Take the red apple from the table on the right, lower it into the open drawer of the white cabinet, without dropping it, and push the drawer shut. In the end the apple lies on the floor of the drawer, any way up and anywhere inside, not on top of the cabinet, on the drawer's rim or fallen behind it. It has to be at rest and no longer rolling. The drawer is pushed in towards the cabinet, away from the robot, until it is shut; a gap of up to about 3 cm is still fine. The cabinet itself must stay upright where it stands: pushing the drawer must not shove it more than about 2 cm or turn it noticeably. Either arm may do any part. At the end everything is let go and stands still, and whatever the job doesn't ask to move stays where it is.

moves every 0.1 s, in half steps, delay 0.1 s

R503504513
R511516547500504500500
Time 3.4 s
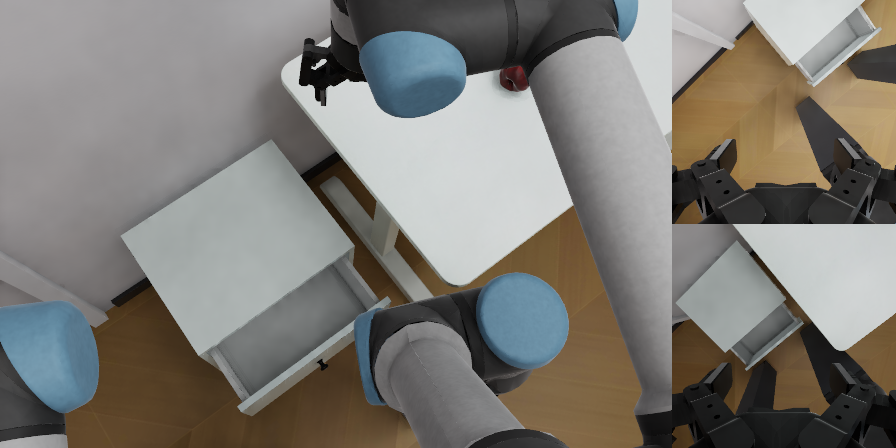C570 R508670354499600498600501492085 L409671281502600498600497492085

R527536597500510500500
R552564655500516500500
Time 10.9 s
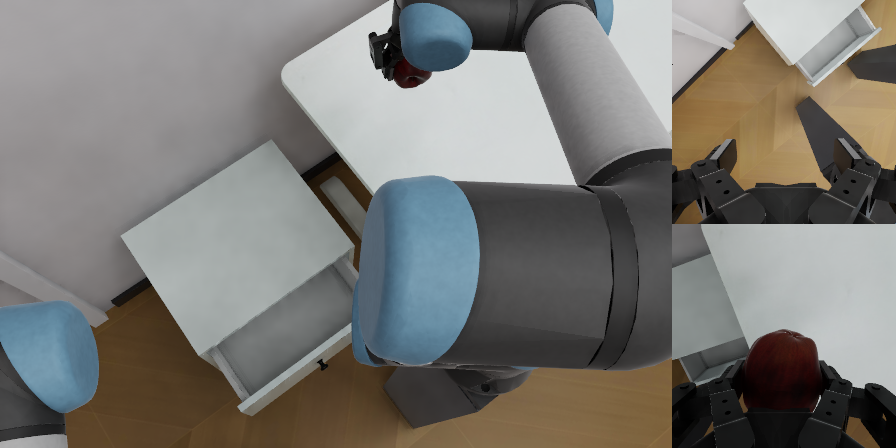C570 R528705390500600500595500531059 L409671281502600498600497492085

R485488490
R493494497
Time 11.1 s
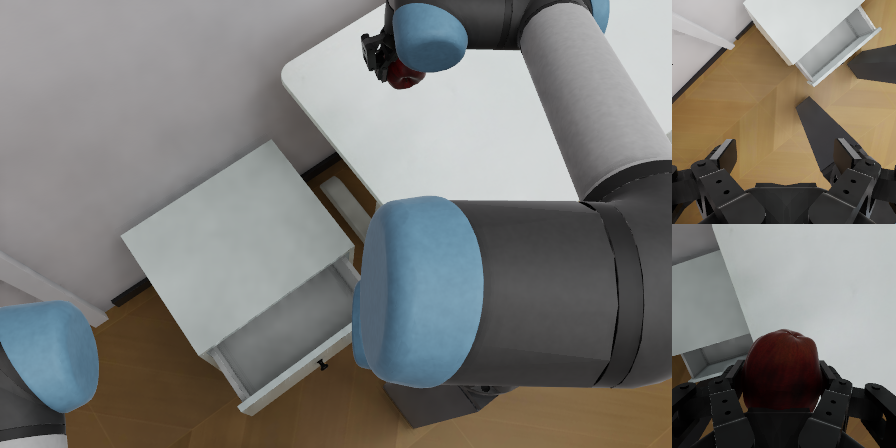C570 R526703389500600500594500533059 L409671281502600498600497492085

R497498497
hold
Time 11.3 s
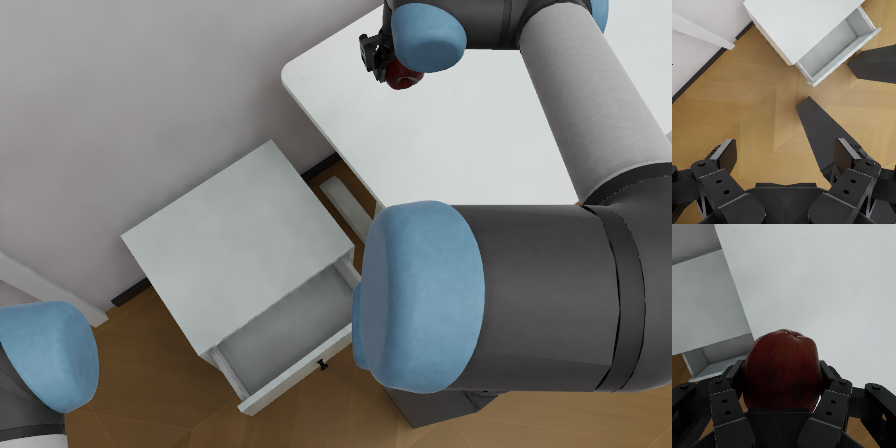C570 R525703388500600500594500533059 L409671281502600498600497492085

hold
hold
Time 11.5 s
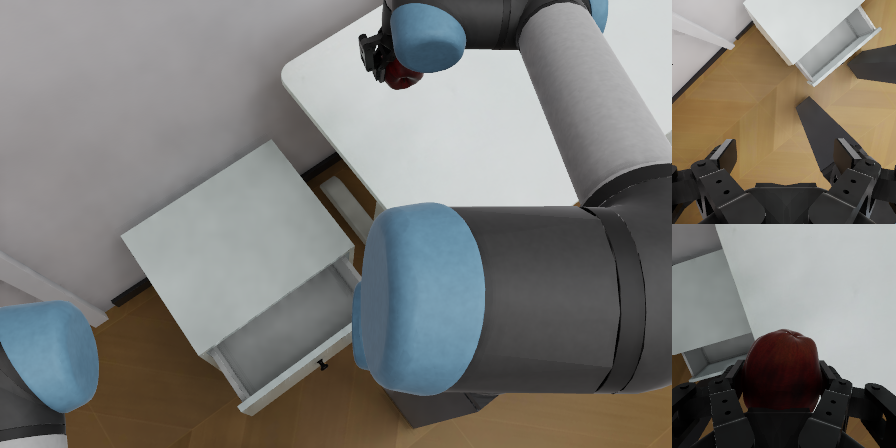C570 R525702388500600500594500534059 L409671281502600498600497492085

hold
R497506503
R485518509500498500490
R469540516
R446568526500494500490
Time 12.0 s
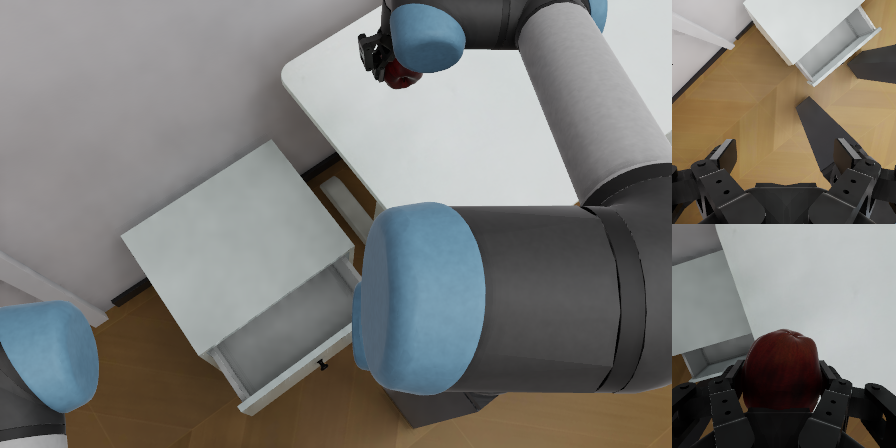C570 R525703389500600500594500534059 L409671281502600498600497492085

R419598530500494500490
R394628530500492500490
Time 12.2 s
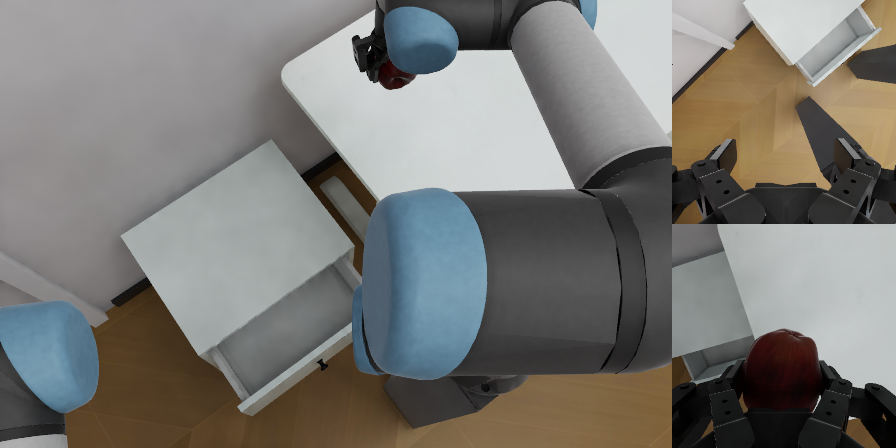C570 R522706390500600500594500535059 L409671281502600498600497492085

R370660523498490499490
R348688510498488499490
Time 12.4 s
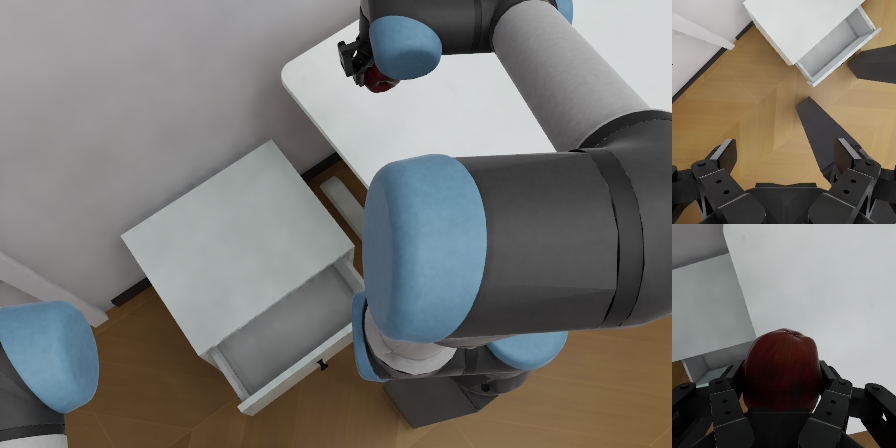C570 R516713392500600500593500536059 L409671281502600498600497492085

R330716488498486499490
R365674483498490499490
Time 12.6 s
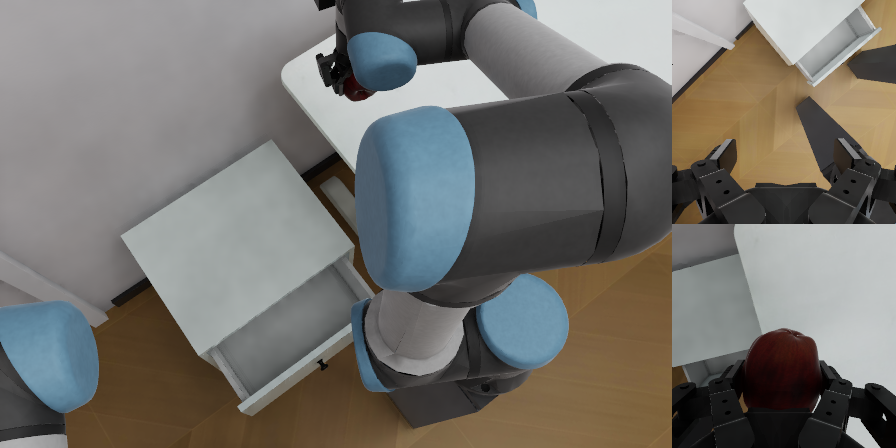C570 R507723394500600500592500538059 L409671281502600498600497492085

R356690458498488499490
R351706430500488500490
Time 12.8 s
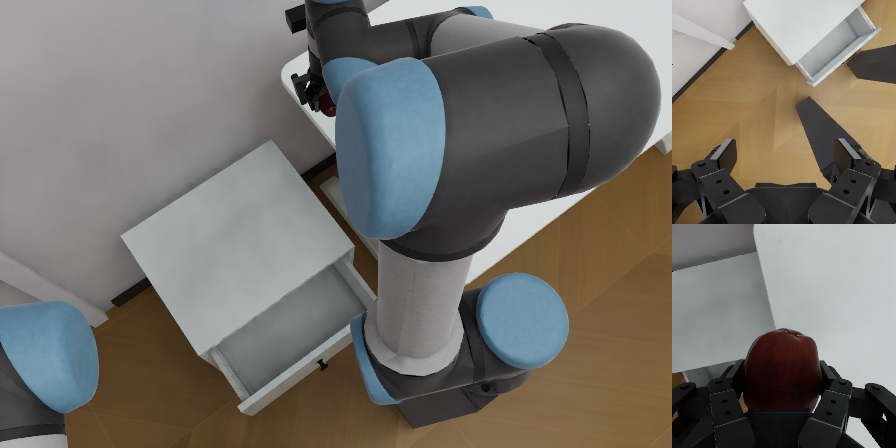C570 R497735393500600500591500541059 L409671281502600498600497492085

R382668435500490500490
R372692407500490500490
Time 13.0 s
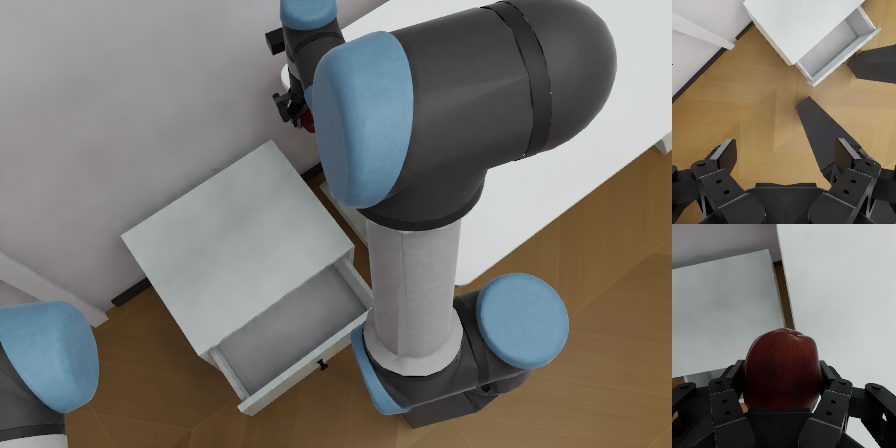C570 R489746390500600500590500543059 L409671281502600498600497492085

R372712375498488499490
R399672392498490499490
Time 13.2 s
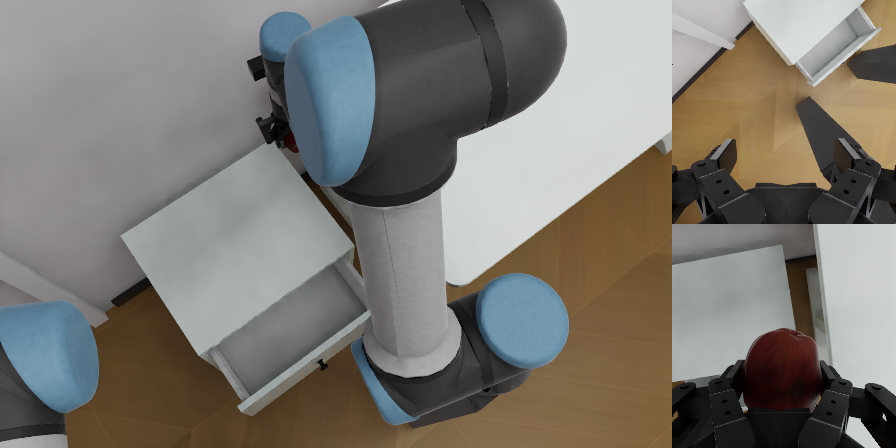C570 R481757386500600501589500545059 L409671281502600498600497492085

R400694360498488499490
R410706329498488499490
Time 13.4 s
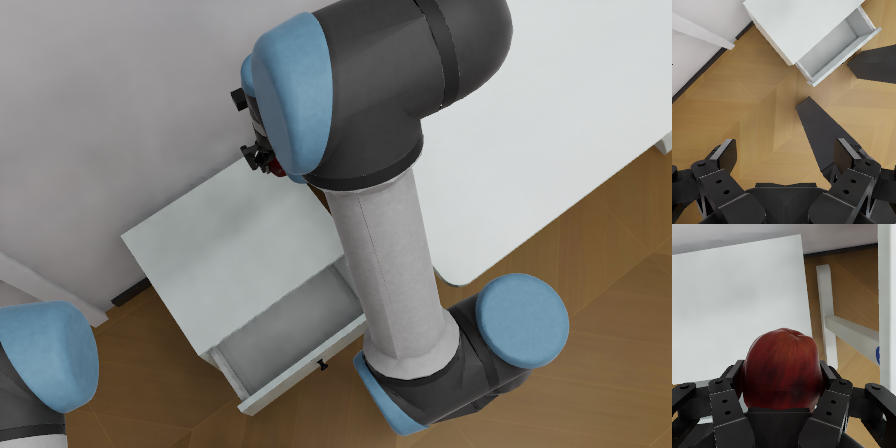C570 R474768379500600500588500547059 L409671281502600498600497492085

R433666358498490499490
R442680330498490499490
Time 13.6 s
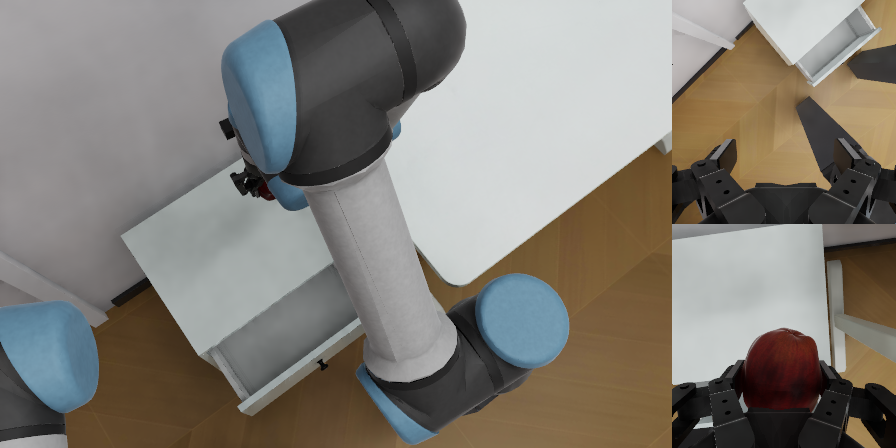C570 R468779370500600500587500549059 L409671281502600498600497492085

R460684308498488499490
R474646342500490500490
